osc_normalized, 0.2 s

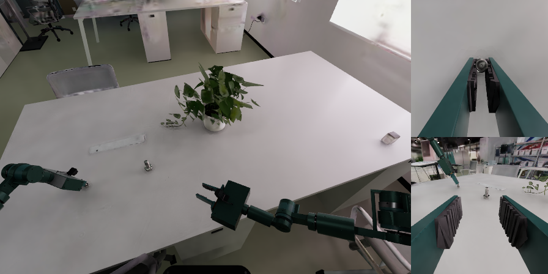R 402 16 150, 46 88 -14, 88 -47 0, 42. L 495 571 48, 37 -14 -92, -33 -94 1, 10. Base. Camera 59 2 853, 66 0 -75, 0 -100 0

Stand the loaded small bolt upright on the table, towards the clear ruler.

[0.000, 0.000, 0.000, 0.000, 0.000, 0.000, -0.05, 0.004, 0.001, -0.010, 0.000, 0.000, 0.000, 1.00, 0.000, 0.000, 0.000]
